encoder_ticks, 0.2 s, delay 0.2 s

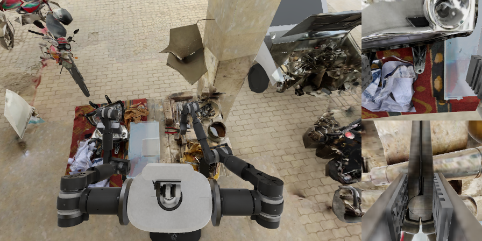R joints -50 110 81 -57 -6 100 109, 571 -55 127, -2 4 -100, -100 0 2, 18. L joints -116 -97 98 -110 5 138 -6, 476 433 216, -3 2 -100, -1 -100 -2, 80. Camera -110 -32 1383, 52 -1 -85, 1 -100 1
1480,3295,2968,1401,1976,3185,3283,18,727,948,3161,802,2105,3618,1980,80

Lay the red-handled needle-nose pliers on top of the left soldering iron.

1480,3276,2940,1407,1999,3176,3296,0,727,948,3161,802,2105,3618,1980,80
